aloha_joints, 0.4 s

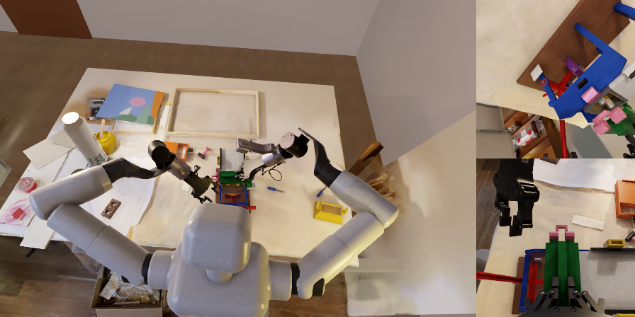R joints 108 49 -97 -100 66 33 58, 384 -27 214, -6 70 -71, 100 9 1, 12. L joints -139 56 130 -115 122 9 62, 292 65 205, -16 -65 -75, 71 -60 36, 31. Camera -195 -36 1152, 57 1 -82, 6 -100 3
[-2.432, 0.973, 2.276, -2.003, 2.127, 0.158, 1.082, 0.44, 1.890, 0.860, -1.685, -1.744, 1.146, 0.573, 1.005, 0.17]

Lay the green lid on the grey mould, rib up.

[-2.432, 0.973, 2.276, -2.003, 2.127, 0.158, 1.082, 0.44, 1.874, 0.867, -1.688, -1.752, 1.140, 0.569, 0.993, 0.00]
